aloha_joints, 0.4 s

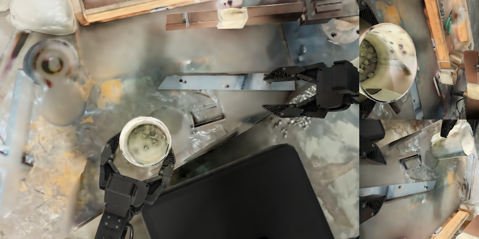R joints 31 -34 8 -124 4 20 44, 277 -106 56, 31 71 -63, 91 -41 0, 53. L joints 13 69 -56 -113 33 -17 19, 270 164 52, 70 -53 -48, -60 -80 1, 94. Camera 208 134 861, 9 -6 -99, -34 -94 2
[0.223, 1.211, -0.977, -1.974, 0.583, -0.301, 0.326, 0.87, 0.545, -0.590, 0.139, -2.163, 0.064, 0.351, 0.765, 0.49]

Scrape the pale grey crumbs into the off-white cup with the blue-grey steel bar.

[0.216, 1.200, -0.977, -1.962, 0.580, -0.303, 0.320, 0.48, 0.545, -0.590, 0.139, -2.163, 0.064, 0.351, 0.765, 0.50]
